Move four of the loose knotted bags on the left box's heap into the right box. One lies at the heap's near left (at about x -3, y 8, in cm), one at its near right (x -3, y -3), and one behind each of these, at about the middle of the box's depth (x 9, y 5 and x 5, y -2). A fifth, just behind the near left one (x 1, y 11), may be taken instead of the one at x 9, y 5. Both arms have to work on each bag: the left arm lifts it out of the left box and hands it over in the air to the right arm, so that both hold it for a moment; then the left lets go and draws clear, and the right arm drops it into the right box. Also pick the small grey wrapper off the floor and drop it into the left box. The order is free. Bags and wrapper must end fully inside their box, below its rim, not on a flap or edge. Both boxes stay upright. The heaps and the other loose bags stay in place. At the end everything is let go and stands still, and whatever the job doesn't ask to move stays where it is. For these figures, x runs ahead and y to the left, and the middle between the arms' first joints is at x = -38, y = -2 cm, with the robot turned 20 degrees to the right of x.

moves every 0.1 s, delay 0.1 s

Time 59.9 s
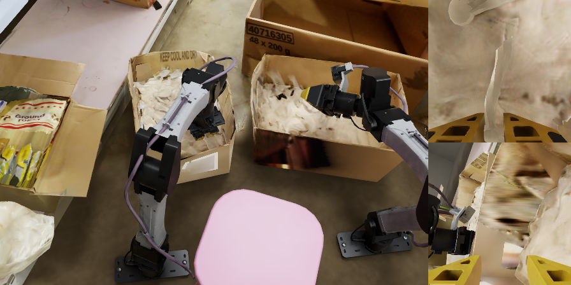C560 R560724421416529545546583532031 L494755407500600506595498531011

R462472488505487506500 L498446514518529502500
R462476490504487506500 L498444513519529502500
R461479491503487506500 L498445511519529503500
R461482492502487505500 L499446509518529503500
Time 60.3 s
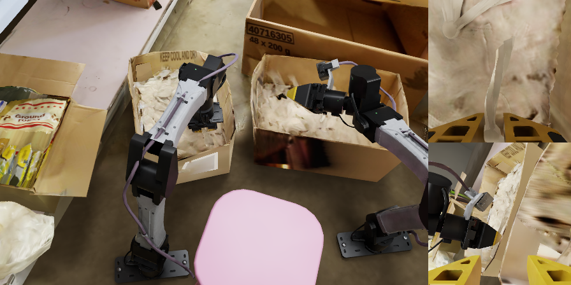C560 R549718417409522536537583542031 L494746408503599513600496505011

R461482491502487505500 L499447509518529504500
R460482492503487505500 L500447507519529504500
R460482491504487506500 L502447505519530503500
R459484492503486505500 L503446502519530503500
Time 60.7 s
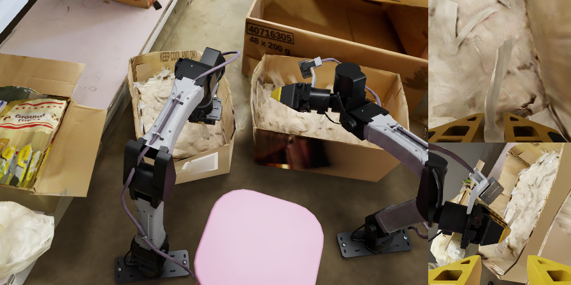C560 R537715414405516526527583550031 L494738408506598520598498478011

R460486492503487505500 L505446501518529503500
R471489495502490504500 L504455501516522502500
R474490495501491503500 L505458501515520502500
R475490497501492503500 L505460500514518501500
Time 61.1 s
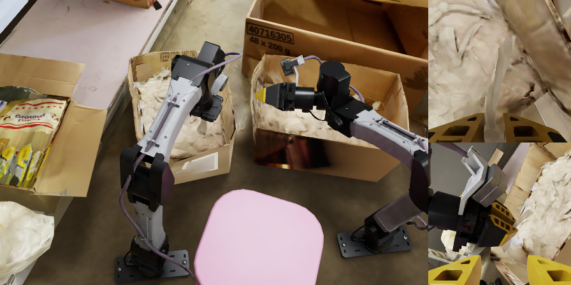C560 R528713412402512517519582553031 L495731407509596525590503457011

R473489497503491503500 L506460500514518500500
R478491497502493502500 L505463500514515500500
R481492498501494502500 L504464499513513499500
R482492498502495502500 L504464498513511499500
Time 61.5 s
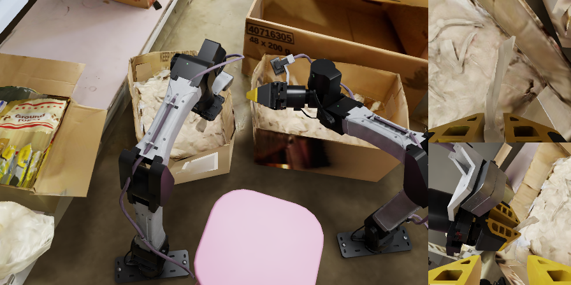C560 R522712412401510511515582556031 L496727407512595528582506444011

R482492499501495502500 L504463498512510499500
R483494499501496502500 L504464498512510499500
R485494500501496502500 L504466500512508498500
R486494500501497501500 L503469500511508498500
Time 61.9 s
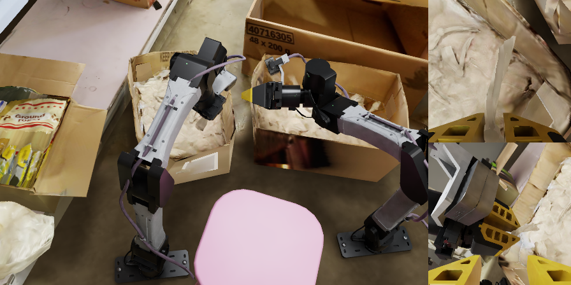C560 R519712411401509509512581557031 L497725406513595529578508438011

R486494501 L503468499511508498500
R487494501 L503468499511507498500
R488495502 L502470499511505498500
R490496502 L502471500510504498500
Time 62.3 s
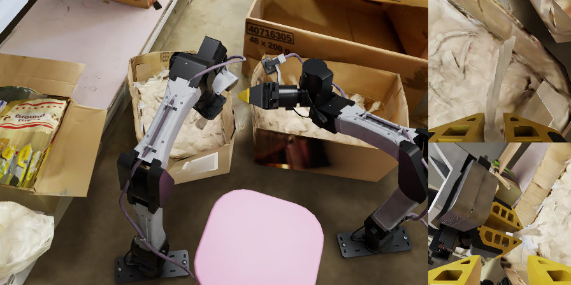C560 R518711411401508508511581557031 L497724406514595529576508435011

R491496502 L502472500510503498500
R492495502 L501472500510503497500
R492495502 L501473500510503497500
R492495502 L501476500509502498500
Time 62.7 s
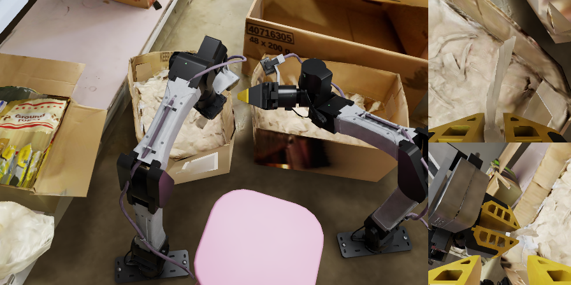C560 R517711411401508507511581558031 L498720406516593533574510434011

R494497502 L501484501506501499500
R497500501 L501494502
R498501501 L499501503
L499503503
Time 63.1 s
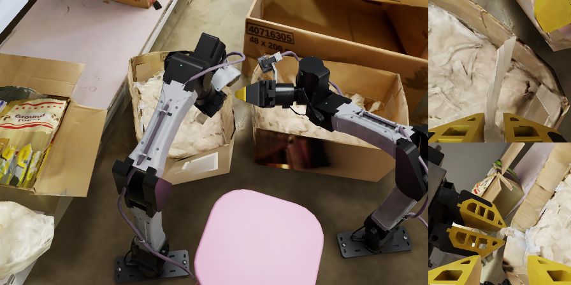C560 R515710411401508507510581558031 L498716406518591537574512434011

L499503502
L499503502
L499503502
L500503501
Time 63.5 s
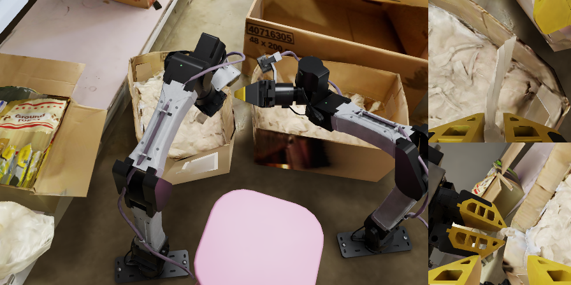C560 R515710411401508507510581558031 L498716406518591537574512434011

L500503501
L500503501
L500503501
L500503501
R494502502 L500503501
R487503504 L500503501
R482504504 L500503501
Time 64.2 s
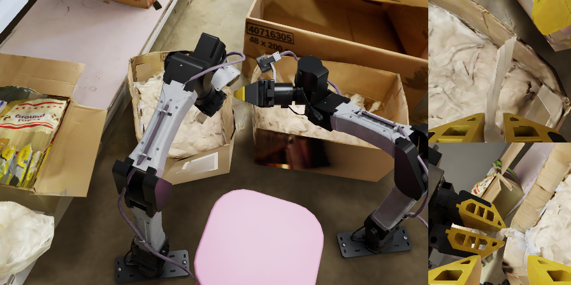C560 R513711412401508506510581557031 L498716406518591537574513434011

R483503504 L500503501
R485500503 L500502500
R490498503
R492497502
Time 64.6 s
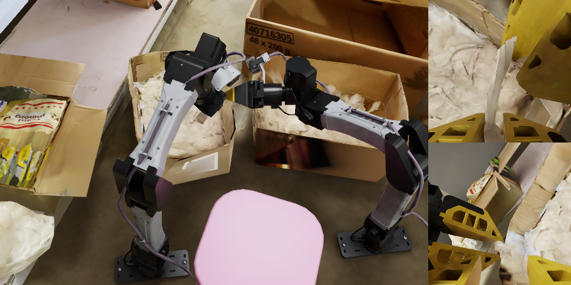C560 R508713412401509506511582557031 L498717406518591537574512434011

R492497502
R492497502
R491498502
R491498502
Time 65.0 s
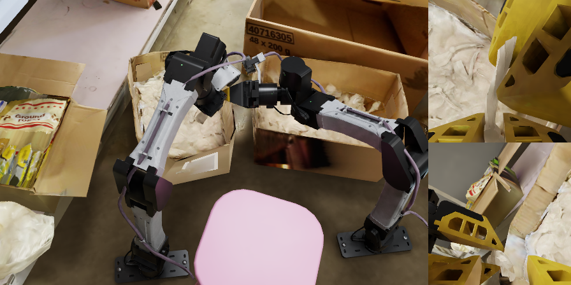C560 R505713413401509506511582557031 L498717406518591537574512434011

R493498502
R497498501
R499497501
R500496501
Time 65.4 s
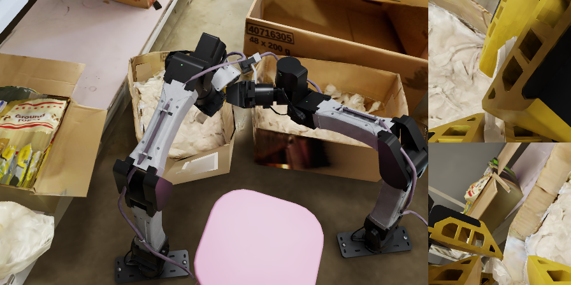C560 R504713413401509507511582557031 L498717406518591537574512434011

R500497501
R500497501
R500498500
hold
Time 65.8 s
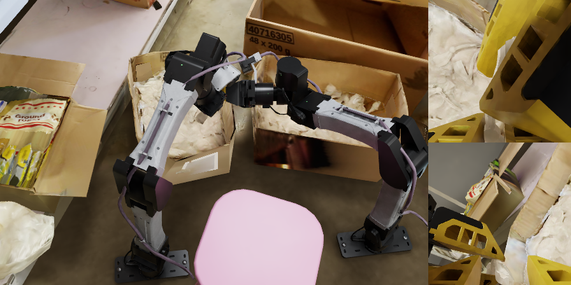C560 R504712413401508507511581558031 L498717406518591537574512434011

hold
R500500500500500500468
R499500500499500500468
R499500500500499500490
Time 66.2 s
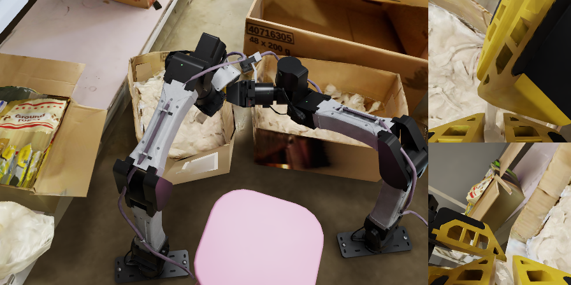C560 R503712413401508506510581557009 L498717406517591537574513434011

R500501501500500499491
R500501501500500499492
R500501501500500499492
hold
